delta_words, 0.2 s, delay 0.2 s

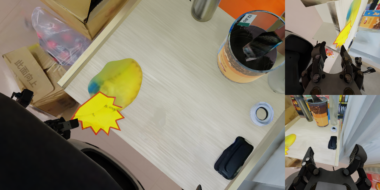R 185 880 -95, 49 26 83, 86 -2 -51, 121. L -189 1017 77, 77 57 29, 53 -82 20, 43. Camera 1023, 0 99 15, 100 0 0

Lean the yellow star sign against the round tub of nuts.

L right 36 down 2 away 14 tipaway 0 open 1
